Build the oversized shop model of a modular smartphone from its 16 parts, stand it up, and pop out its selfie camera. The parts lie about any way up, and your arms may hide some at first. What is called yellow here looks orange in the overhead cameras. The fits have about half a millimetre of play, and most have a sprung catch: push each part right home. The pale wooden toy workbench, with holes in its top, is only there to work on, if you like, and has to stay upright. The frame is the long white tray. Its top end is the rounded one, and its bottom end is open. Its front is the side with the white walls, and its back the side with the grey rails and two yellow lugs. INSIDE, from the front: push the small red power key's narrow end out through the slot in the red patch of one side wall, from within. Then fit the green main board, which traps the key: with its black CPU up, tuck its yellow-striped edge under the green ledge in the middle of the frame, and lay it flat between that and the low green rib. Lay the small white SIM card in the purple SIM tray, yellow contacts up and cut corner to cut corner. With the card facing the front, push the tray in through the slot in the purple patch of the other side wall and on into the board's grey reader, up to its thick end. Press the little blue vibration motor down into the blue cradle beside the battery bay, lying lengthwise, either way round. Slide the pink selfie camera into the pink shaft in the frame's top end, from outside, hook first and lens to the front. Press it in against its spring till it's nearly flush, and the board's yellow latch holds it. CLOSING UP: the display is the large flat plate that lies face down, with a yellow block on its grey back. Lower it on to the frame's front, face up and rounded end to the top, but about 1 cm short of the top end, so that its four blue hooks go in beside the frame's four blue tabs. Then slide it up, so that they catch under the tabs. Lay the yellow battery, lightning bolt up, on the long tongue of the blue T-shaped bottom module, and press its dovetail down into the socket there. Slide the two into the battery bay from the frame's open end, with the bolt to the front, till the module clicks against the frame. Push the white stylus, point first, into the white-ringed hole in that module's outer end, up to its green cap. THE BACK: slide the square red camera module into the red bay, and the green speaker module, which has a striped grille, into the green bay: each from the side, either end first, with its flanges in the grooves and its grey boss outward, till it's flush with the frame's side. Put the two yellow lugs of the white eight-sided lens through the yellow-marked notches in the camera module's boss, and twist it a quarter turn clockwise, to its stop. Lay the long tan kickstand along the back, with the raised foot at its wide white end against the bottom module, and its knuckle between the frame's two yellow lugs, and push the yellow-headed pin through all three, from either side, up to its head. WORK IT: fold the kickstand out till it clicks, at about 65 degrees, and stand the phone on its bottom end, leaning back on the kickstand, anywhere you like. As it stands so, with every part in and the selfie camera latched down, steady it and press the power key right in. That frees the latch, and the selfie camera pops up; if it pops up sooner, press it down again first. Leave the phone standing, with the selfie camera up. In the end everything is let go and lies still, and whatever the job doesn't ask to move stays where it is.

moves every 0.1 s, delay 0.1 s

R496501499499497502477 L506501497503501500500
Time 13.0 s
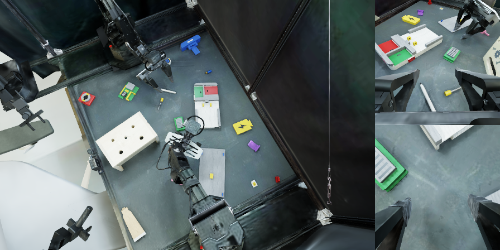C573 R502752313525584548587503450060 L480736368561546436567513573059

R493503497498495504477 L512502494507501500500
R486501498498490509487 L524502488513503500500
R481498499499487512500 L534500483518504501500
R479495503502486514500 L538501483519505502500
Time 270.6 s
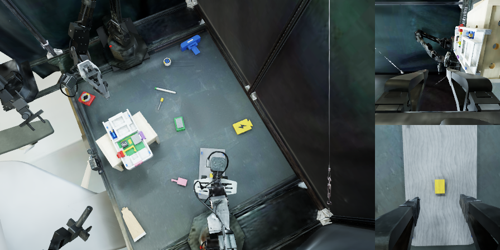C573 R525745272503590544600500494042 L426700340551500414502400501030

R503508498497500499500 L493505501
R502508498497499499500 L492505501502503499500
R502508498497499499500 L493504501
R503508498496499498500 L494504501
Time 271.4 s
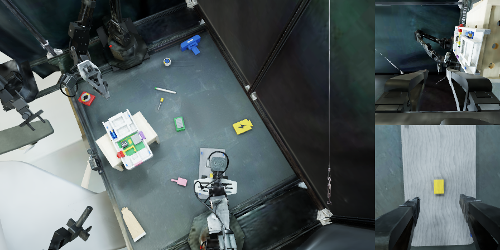C573 R525745272503590544600500494042 L426700341551501414502400500030

R502508498496500499500 L493504501
R503508498496499498500 L493504501
R503507498497499498500 L493504501
R503508498497499498500 L493504501
R502507498497499499500 L493504501
R502513500497500499500 L493504501
R503518503497500498500 L493504501
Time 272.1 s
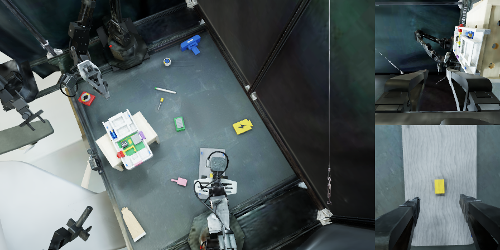C573 R525746273502590544600500494042 L426700341551501414502400500030

R503523504496501498500 L493504501
R502524503496500499500 L494504501
R502523501496499499500 L493504501
R502520501497499498500 L493504501
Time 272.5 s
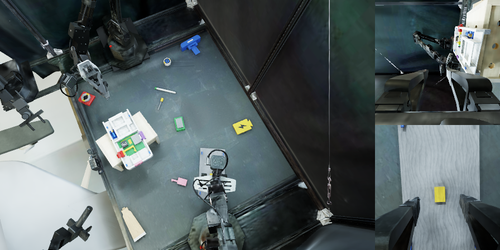C573 R525750275503590544600500493042 L426700341551501414502400500030

R502518499496500498500 L493504501
R502517499496499499500 L493504501
R501517499496499499500 L493504501
R502516499497499499500 L493504501
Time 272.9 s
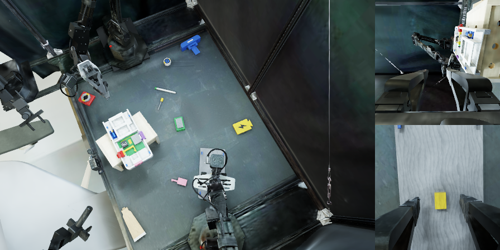C573 R525753276504590544600500492042 L426700341551501414502400500030

R502515498497499499500 L495504501
R502514497497499499500 L497503500
R502511497497500499500 L499502500
R502510496497500499500 L499502500
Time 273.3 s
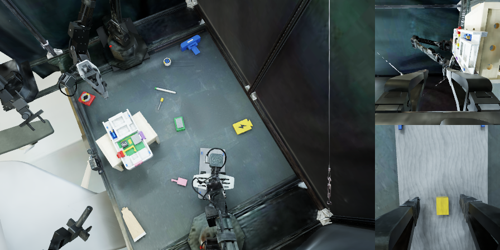C573 R525755277503590544600500493042 L424700341549501413502400500030

R503510495496499499500 L500502500
R503509495496499499500 L499502500
R503509495497500499500
R503508496497500499500
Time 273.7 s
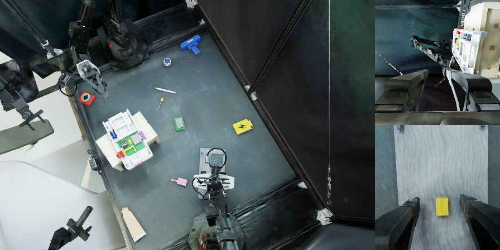C573 R525756277503590544600500493042 L424700341549501413502400500030

R502509495497500498500
R502509495497499498500
R502509495497499499500
R501509495496498499500
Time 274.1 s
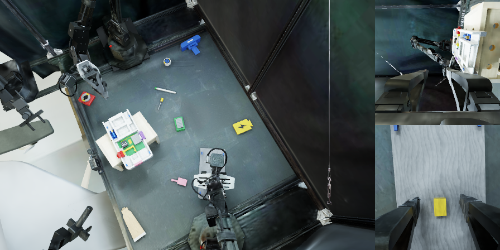C573 R526756277504589545600500491042 L424701341549501413502400499030

R501509495496499499500
R501509495496499499500
R501508495497499499500
R502508496497499499500
R502508496497499499500
R501508496497499499500
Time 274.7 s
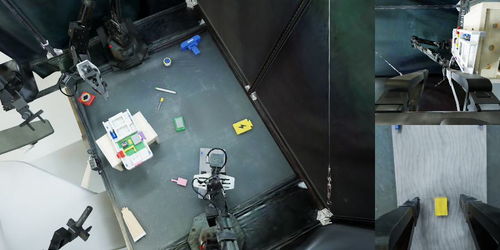C573 R525756277504590544600500492042 L424701341549502413502400499030

R501508496497499499500
R501509495496499499500
R502508496497499499500
R502508496497499499500
R502509495496499499500
R502509495496499499500
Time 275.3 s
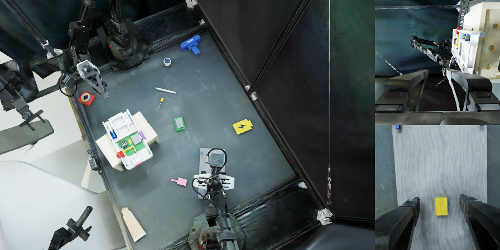C573 R525756277503590544600500492042 L424701341549502413502400499030

R502508496497499499500
R502508496497499498500
R502510495496499498500
R502511495496499498500
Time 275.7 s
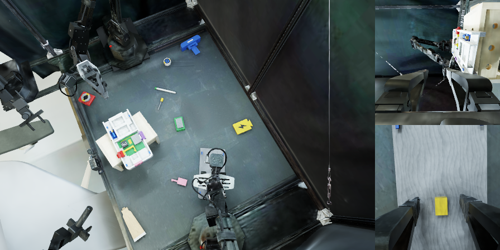C573 R525756277504590544600500492042 L424701341549502413502400499030

R502512494495498498500
R502513493495498498500
R502512494496499499500
R501510495496499499500
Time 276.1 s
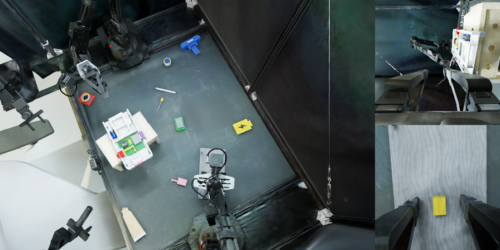C573 R526757277504590543600499492042 L424701341549502413502400499030

R502509495496499499500
R501508495497499499500
R501508496497499499500
R501508495497499499500
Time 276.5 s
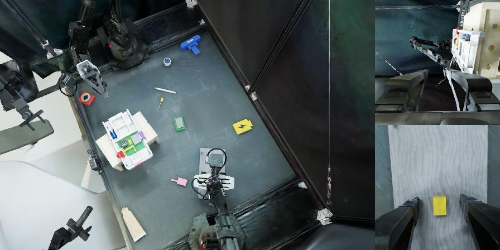C573 R526757277504591542600499492042 L424701341549502413502400499030

R502508495497499499500
R502508495497499499500
R502508495497499499500
R501508495497499499500
R501509495496499499500
R501508495497499499500
R502508495497499499500
R501508495497499499500
R502509495496499499500
R501508495497498499500
R502508495497499499500
R502508495497499499500
R502508495497499499500
R502509494496499498500
R502509494496499499460
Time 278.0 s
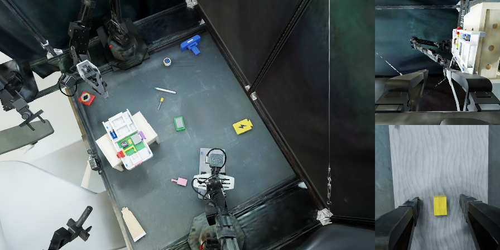C573 R526757277504591542600499493042 L424701341549502413502400499030

R502508495497499499460
R502508496497499499474
R502509495497500499488
R502509495497499499488
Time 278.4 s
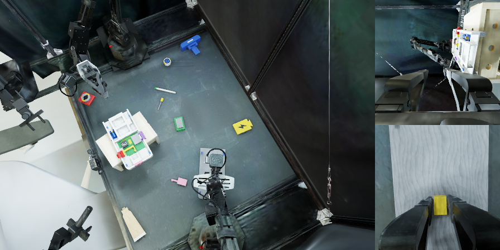C573 R526757277504591542600499493014 L424701341549502413502400499030

R502508495497499499488
R502503495496499499490
R502498495496499498490
R501487497497499499490
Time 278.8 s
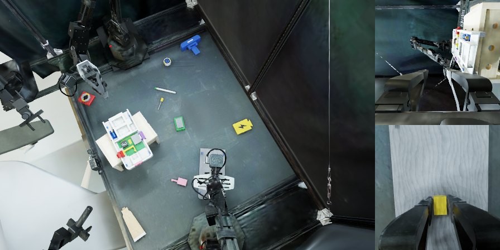C573 R526757276504591541600498493014 L424701341549502413502400499030

R499476501
R488469506499494499490
R478465511499490499490
R464461515499485499490
